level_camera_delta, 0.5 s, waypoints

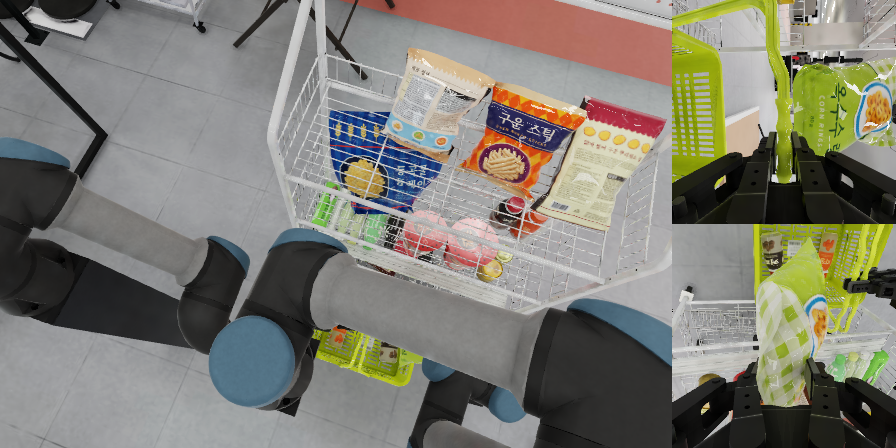R 277 1087 76, -14 89 44, -94 -26 23, 34. L 94 1265 124, 97 12 -20, 11 -99 -2, 12. Camera 1710, 0 94 33, 100 0 0

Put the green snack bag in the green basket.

R429743503498521512466 L500500500500500500488
